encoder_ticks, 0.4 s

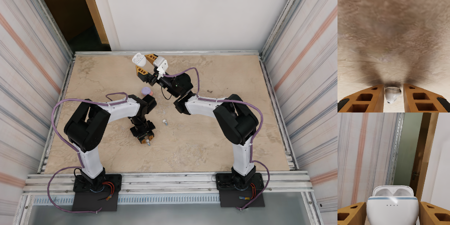R joints 41 114 70 65 -14 -5, 399 100 319, 52 78 35, 79 -60 16, 49. L joints -36 105 61 -54 17 -65, 194 102 13, -28 -15 -95, 49 -87 0, 15. Camera -174 0 939, 49 0 -87, -1 -100 0
2518,3344,2842,2787,1891,1991,49,1635,3248,2742,1439,2242,1304,15

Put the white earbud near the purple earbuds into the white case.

2518,3344,2842,2787,1891,1991,8,1637,3170,2725,1439,2241,1303,10
